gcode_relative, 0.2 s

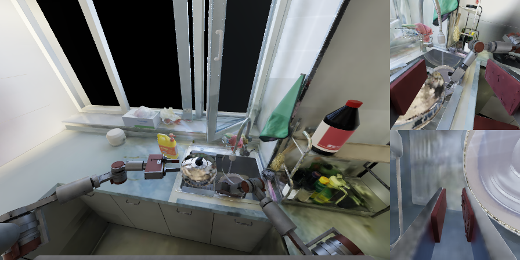R 542 -152 144, 38 34 -86, -13 -90 -41, 16. L 513 115 477, 14 -98 -17, -97 -17 17, 62. Base. Camera 55 0 1034, 82 2 -58, 1 -100 -3

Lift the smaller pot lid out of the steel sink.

T1 G91 G1 X3.9 Y-6.1 Z-9.2 A-0.3 B0.0 C0.2 S58.0
T2 G91 G1 X0.0 Y0.0 Z0.0 A0.0 B0.0 C0.0 S62.3
